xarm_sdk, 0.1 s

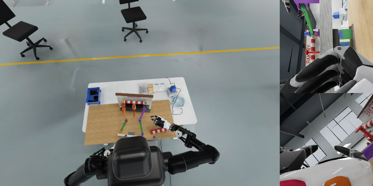R 337 -128 292, 19 90 40, 74 13 -66, 31, tips -25 118 189, -26 169 196, -32 130 140, -50 131 137, -69 135 136. L 229 91 133, 80 -59 12, 16 1 -99, 23, tips 25 125 189, 26 170 194, 33 132 138, 50 134 137, 68 137 134. Camera 8 -25 1314, 49 -1 -87, -2 -100 0
right.set_servo_cartesian([337.4, -127.7, 292.2, -58.7, -39.9, -33.2])
right.set_gripper_position(266)
right.move_thumb(-25.0, 118.0, 189.3)
right.move_index(-26.5, 169.3, 196.0)
right.move_middle(-32.5, 129.8, 140.0)
right.move_ring(-50.0, 130.8, 137.4)
right.move_little(-69.3, 135.4, 136.0)
left.set_servo_cartesian([229.5, 91.2, 133.2, -83.0, 5.7, -125.9])
left.set_gripper_position(191)
left.move_thumb(24.7, 125.5, 189.1)
left.move_index(25.9, 169.5, 194.5)
left.move_middle(32.8, 132.1, 138.5)
left.move_ring(49.8, 134.0, 136.9)
left.move_little(68.3, 136.7, 134.5)

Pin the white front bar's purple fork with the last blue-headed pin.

right.set_servo_cartesian([337.4, -127.7, 292.2, -58.8, -39.9, -33.2])
right.set_gripper_position(312)
right.move_index(-26.5, 169.2, 196.0)
left.set_servo_cartesian([230.6, 90.3, 133.2, -83.7, 5.1, -124.5])
left.set_gripper_position(0)
left.move_thumb(24.7, 125.2, 189.2)
left.move_index(25.9, 169.6, 194.5)
